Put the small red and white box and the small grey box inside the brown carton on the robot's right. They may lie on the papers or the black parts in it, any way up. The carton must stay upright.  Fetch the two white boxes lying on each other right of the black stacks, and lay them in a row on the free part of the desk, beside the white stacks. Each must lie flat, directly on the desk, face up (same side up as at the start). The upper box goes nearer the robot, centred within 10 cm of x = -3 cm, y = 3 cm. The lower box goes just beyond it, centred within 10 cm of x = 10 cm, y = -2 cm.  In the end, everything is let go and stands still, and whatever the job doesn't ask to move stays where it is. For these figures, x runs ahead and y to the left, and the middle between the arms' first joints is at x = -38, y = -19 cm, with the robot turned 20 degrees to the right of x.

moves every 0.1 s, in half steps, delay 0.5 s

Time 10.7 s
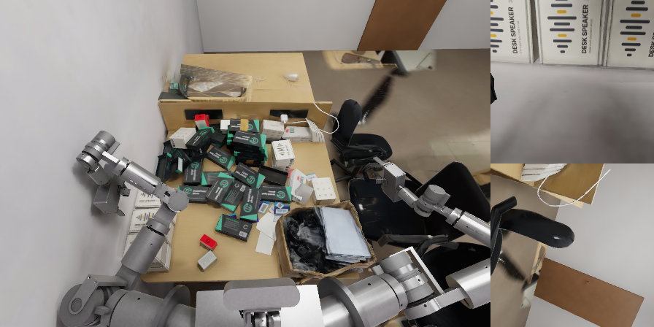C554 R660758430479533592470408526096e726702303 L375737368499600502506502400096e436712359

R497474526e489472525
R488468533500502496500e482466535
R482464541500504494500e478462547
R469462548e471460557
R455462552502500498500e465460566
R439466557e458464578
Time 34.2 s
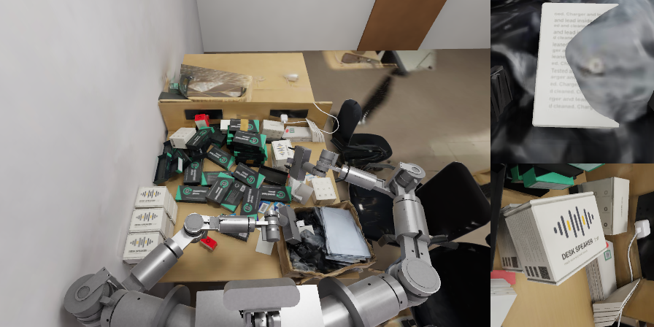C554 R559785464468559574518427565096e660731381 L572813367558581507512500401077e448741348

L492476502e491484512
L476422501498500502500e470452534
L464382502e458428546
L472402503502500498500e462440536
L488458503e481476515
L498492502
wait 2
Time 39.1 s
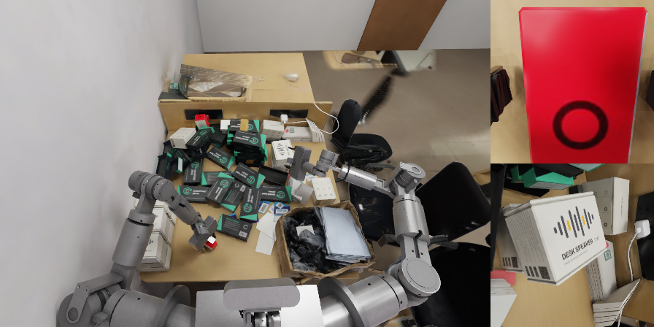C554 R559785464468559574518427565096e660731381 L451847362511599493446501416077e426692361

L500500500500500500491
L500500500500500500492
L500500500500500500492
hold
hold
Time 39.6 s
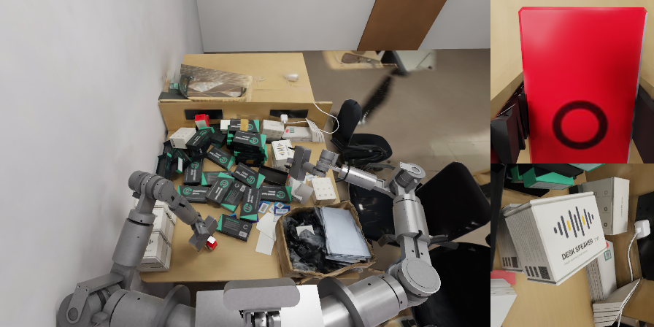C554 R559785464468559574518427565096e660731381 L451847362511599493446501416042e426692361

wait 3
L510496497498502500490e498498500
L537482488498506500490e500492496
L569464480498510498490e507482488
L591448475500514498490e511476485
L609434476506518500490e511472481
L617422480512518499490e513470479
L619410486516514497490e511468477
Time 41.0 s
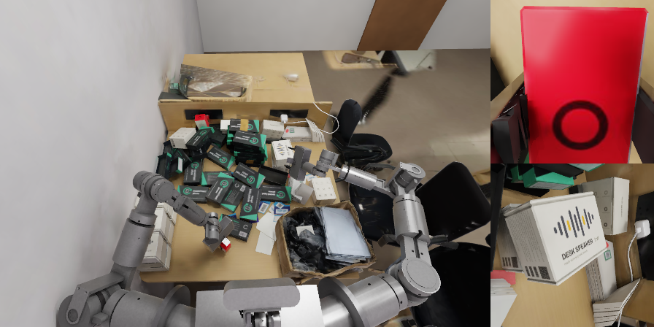C554 R559785464468559574518427565096e660731381 L474833356510599494436502424041e428687357

L542456498510500495490e504490492
L514484499e500496498
hold
hold
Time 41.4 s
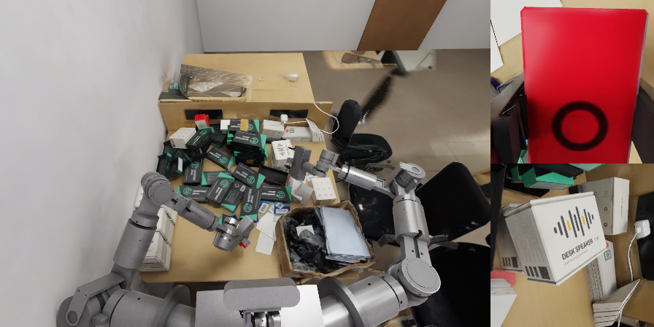C554 R559785464468559574518427565096e660731381 L499812354515598509431517430041e430681352

hold
hold
L520500493498498496490e502512504
L573498476493492484490e511542515
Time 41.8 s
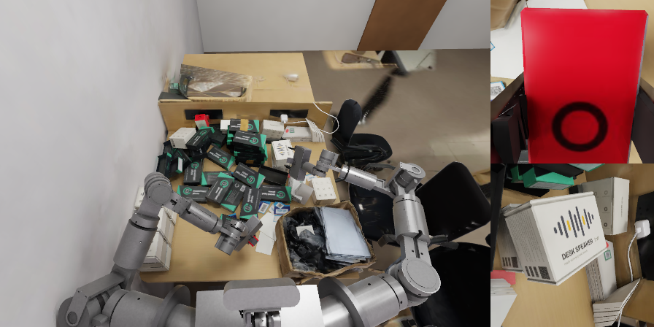C554 R559785464468559574518427565096e660731381 L506804354518597516431524432041e431679351

L631492455485482471490e523578523
L667480443476472465490e531610526
L679468445468462460490e533632522
L668462461462452460490e531642514
L639466483458446464490e526638501
L602480505457448472490e520624493
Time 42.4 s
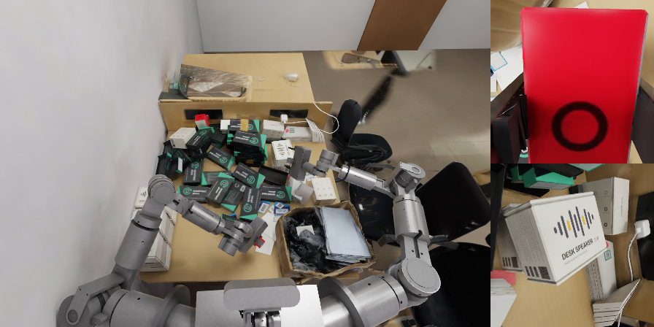C554 R559785464468559574518427565096e660731381 L519803351527595513438528427041e432686353

L565494515463458482490e515598489
L534502510478474491490e509558490
L512502503492492498490e504520494
hold
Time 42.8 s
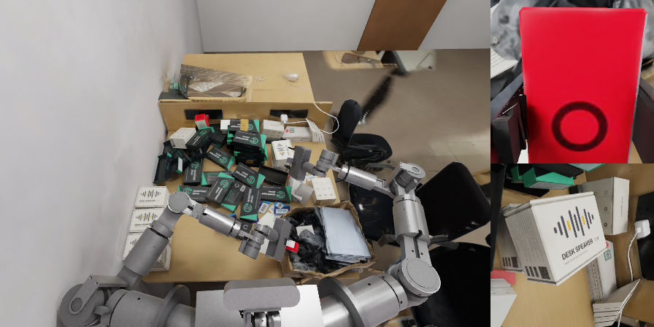C554 R559785464468559574518427565096e660731381 L556795342552585504474520405041e439713357

hold
hold
hold
L514542501e513526487
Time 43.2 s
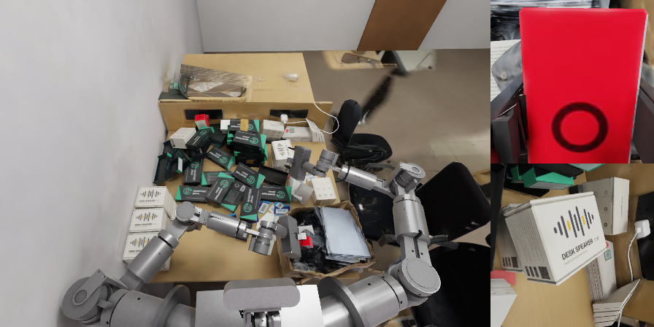C554 R559785464468559574518427565096e660731381 L569793345561579501502500400041e442731355

L538620502e536572460
L536630498e539576452
L514562493e517536477
L502512496
hold
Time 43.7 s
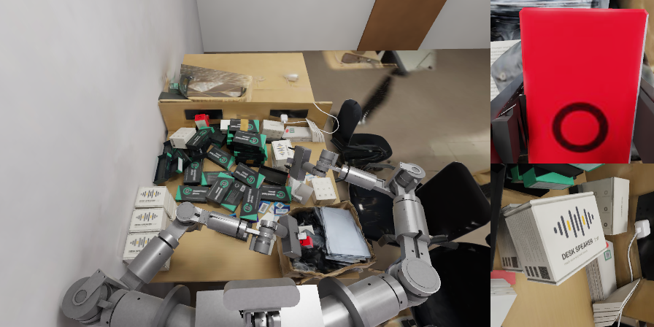C554 R559785464468559574518427565096e660731381 L569795345561579501502500400041e443733354

hold
hold
L500500500500500500524
L500500500500500500524
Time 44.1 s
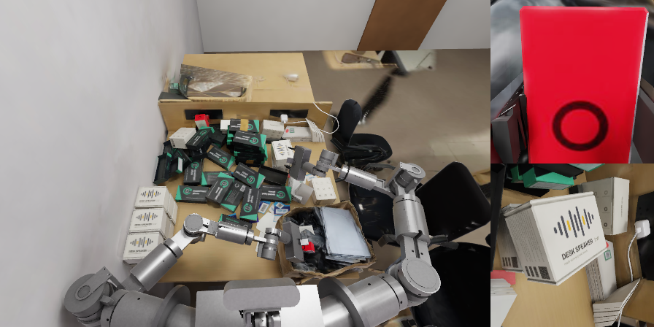C554 R559785464468559574518427565096e660731381 L575813345561579501502500400041e448743348

L500500500500500500506
hold
hold
hold
hold
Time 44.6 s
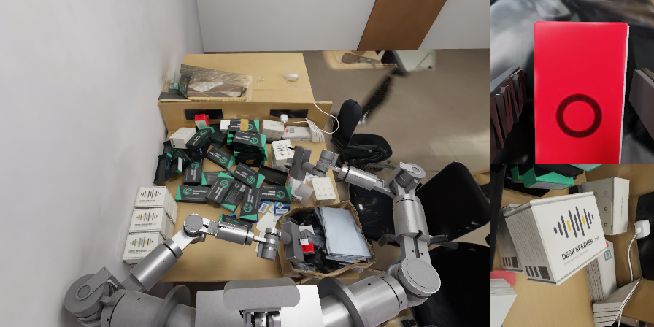C554 R559785464468559574518427565096e660731381 L575813345561579501502500400061e448743348

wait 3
L488460501e487476517
L464382500e464430544
L460368502e460422544
L482436503e481462519
L498488502
hold
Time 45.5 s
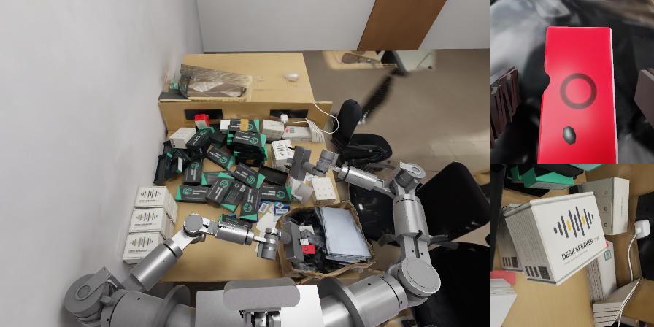C554 R559785464468559574518427565096e660731381 L574812345561579501502500400065e447742349

hold
hold
L487498511504500504500e494490506
L452492542511500513500e479466517
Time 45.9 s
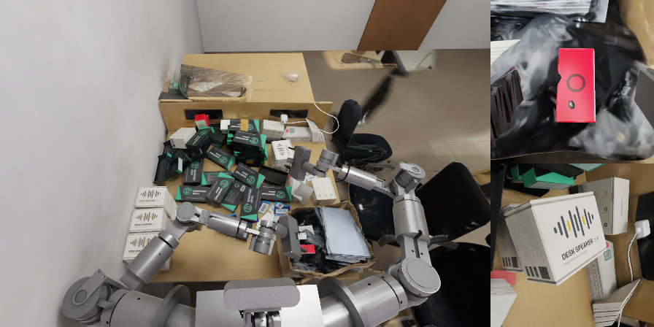C554 R559785464468559574518427565096e660731381 L569793345561579501502500400065e441731355

L404480579521498523500e456434532
L356462611528496534500e436404539
L317440629532496542500e420380536
L285414633534494548500e407364525
L259390624535490552500e395356509
L248374601533486552500e390356492
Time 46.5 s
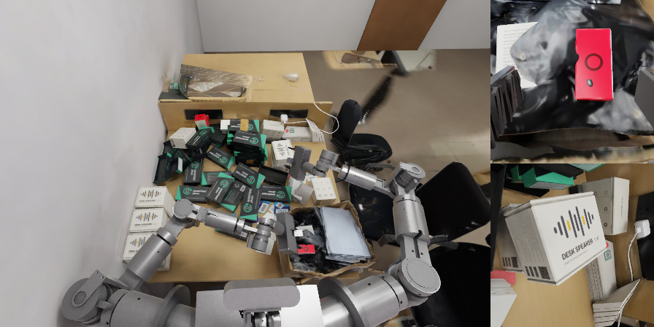C554 R559785464468559574518427565096e660731381 L560792351555584506502506400065e438725357

L254366573528486547500e389368476
L273368546522486543500e394386466
L309384522516486537500e412408461
L357412507511490527500e432434466
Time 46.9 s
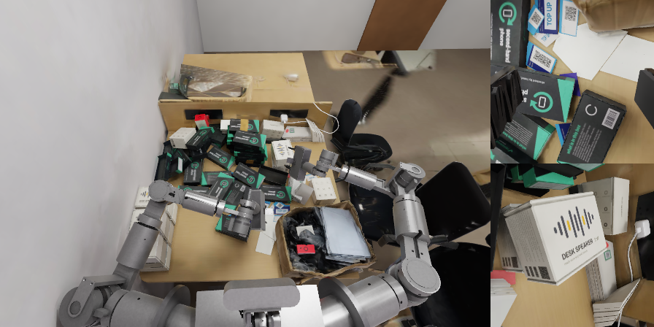C554 R559785464468559574518427565096e660731381 L516778378522593530499531405064e419699363

L418450500507494514500e459464478
L472482501e484488491
L496496500
hold
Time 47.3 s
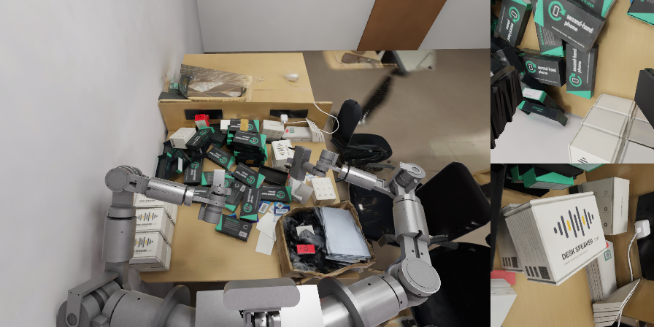C554 R559785464468559574518427565096e660731381 L463750392484586548494547412064e397673359

hold
hold
R493502514502504500500e482504505
R477510551508514498500e441514515
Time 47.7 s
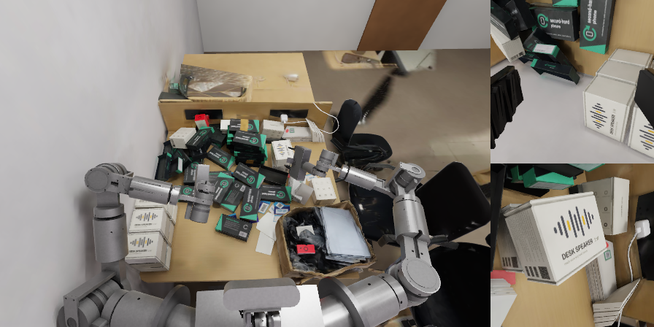C554 R559785464468559574518427565096e659731382 L448741392473582550493551414064e389665355

R456520584514524499500e395528521
R441526587518526501500e369538517
R438528569518524501500e368540505
R446528545514520501500e382534498
R463520520508512500500e424522494
R484508503e470508496
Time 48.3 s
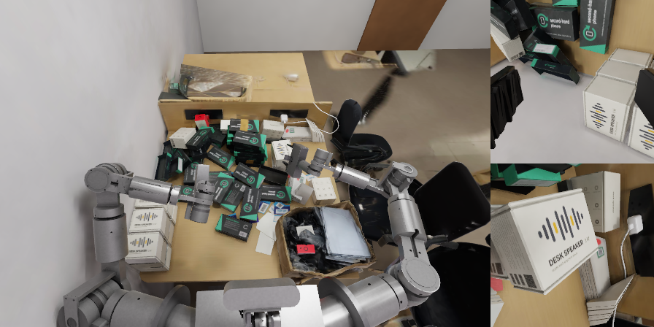C554 R556786473475555580523423560096e651733383 L448741392473582550493551414064e389665355

R496502500
hold
hold
hold
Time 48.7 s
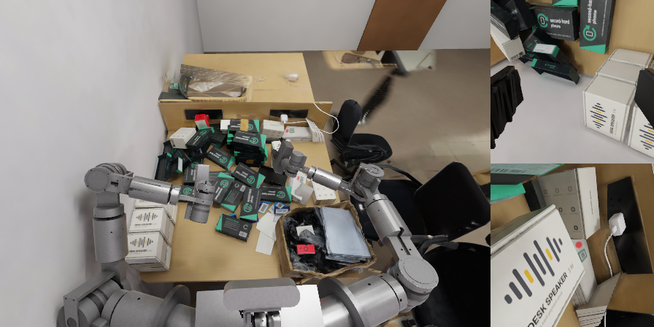C554 R546792487490544589533417545096e626740385 L448741392473582550493551414064e389665355

R497522514e486512497
R494568536e461532488
R496578532e457536486
R499540510e480518493
R500508500
hold
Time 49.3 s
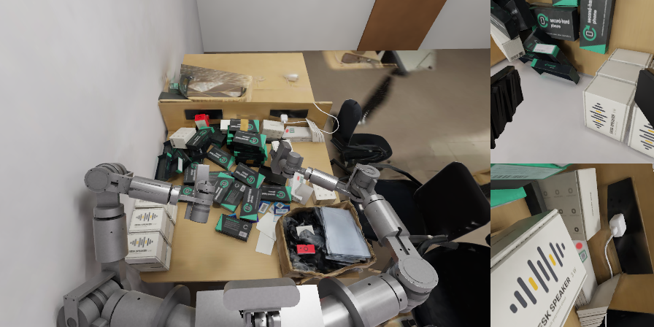C554 R544793488491544589533417544096e622742384 L448741392473582550493551414064e389665355

hold
hold
R526500503e524500503
R572502510e570498508
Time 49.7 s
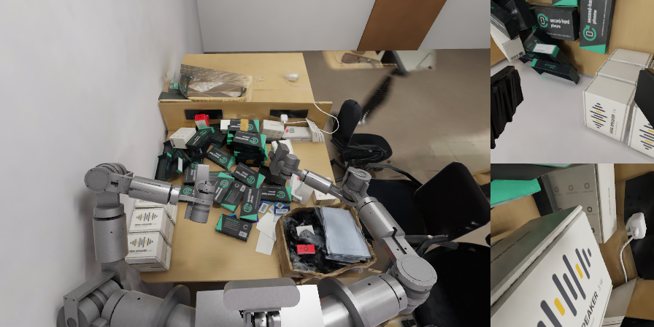C554 R544804493491544589533417544096e617747383 L448741392473582550493551414064e389665355

R582502510e576496506
R544500504e538498502
R510500501
hold
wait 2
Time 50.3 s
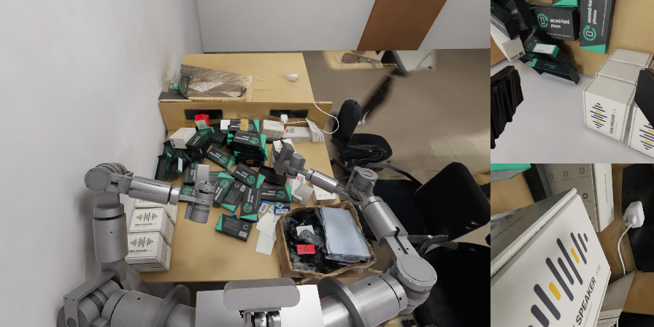C554 R553804494490544589533417545096e624746383 L448741392473582550493551414064e389665355

R502498492e506500500
R506496468e524500499
R509494444e542500500
R516494431e550500499
R518496433e546500496
R512498455e530500498
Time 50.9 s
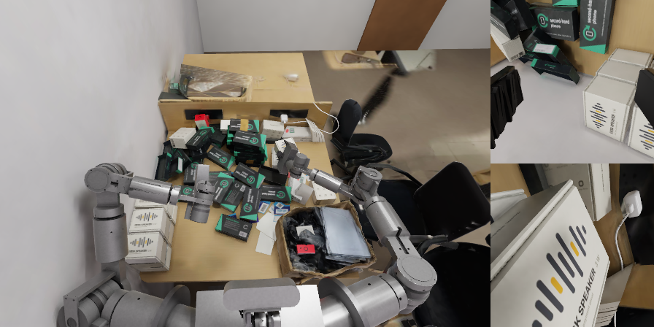C554 R556804494491544589533417544096e629746383 L448741392473582550493551414064e389665355

R505500482e512500499
hold
hold
hold
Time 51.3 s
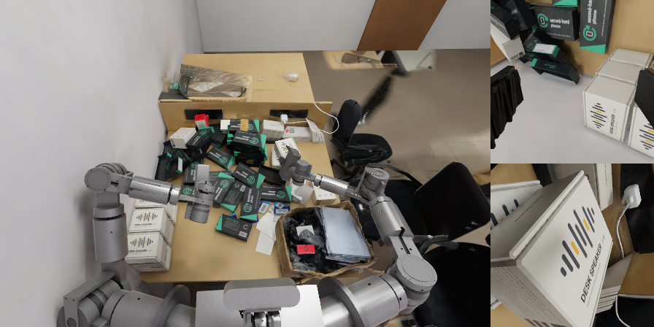C554 R558803481491544589533417544096e637746383 L448741392473582550493551414064e389665355

hold
R522524505503502488500e496508498
R569572516512504461500e486528493
R593594517517504441500e479542489
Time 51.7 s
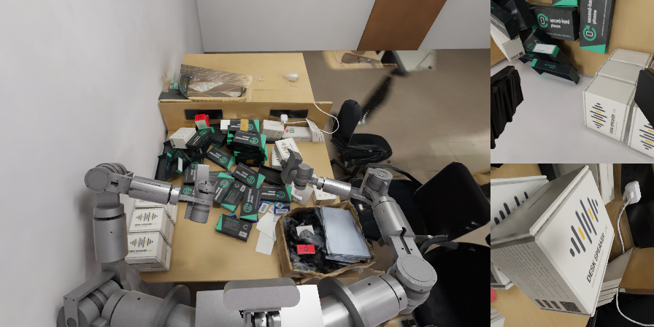C554 R560803477491544589533417544096e640747383 L448741392473582550493551414064e389665355

R570568508512502453500e482534491
R524528499505498482500e494514496
R502506498
hold
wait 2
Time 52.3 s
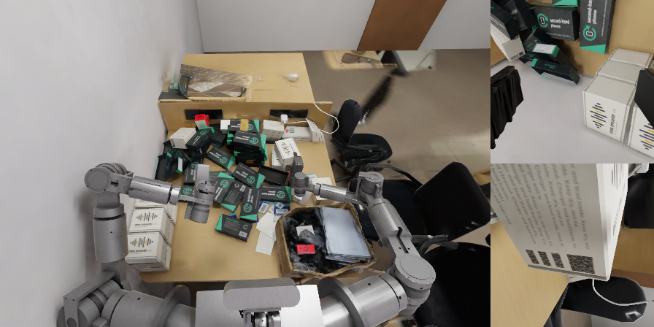C554 R575816480506536593507407535096e638752382 L448741392473582550493551414064e389665355

R499502512
R501506520
R501506516
R501506516
R501506516
R499504514
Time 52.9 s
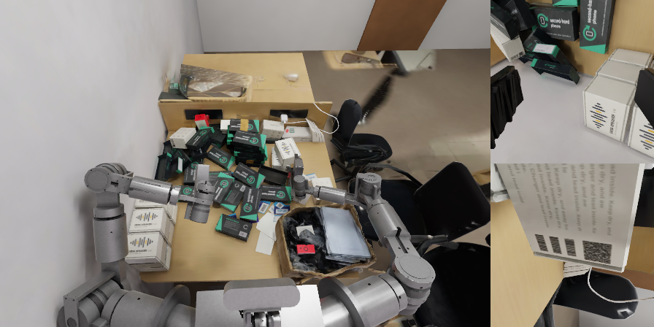C554 R576819481506534594502406534096e637753381 L448741392473582550493551414064e389665355

R499504512
R499504512
R499502510
R501502510
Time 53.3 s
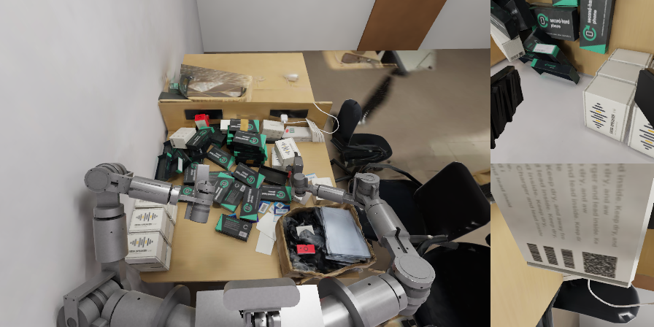C554 R577820485506534594502406534096e635754381 L448741392473582550493551414064e389665355

R502502508
R500502506
R500502508
R500502508
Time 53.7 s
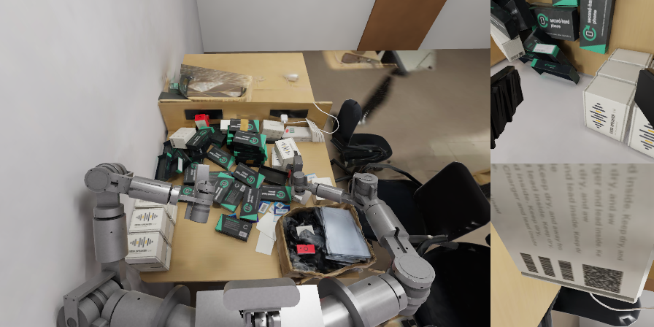C554 R577821487507534594502406534096e633754381 L448741392473582550493551414064e389665355

R500502506
R500500504
R500500504
R500502504
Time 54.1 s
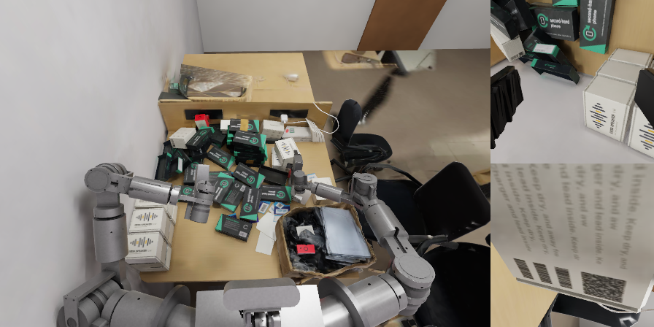C554 R577821489507534594502406534096e632754381 L448741392473582550493551414064e389665355

R498502504
R498500504
R500500504
R500502504
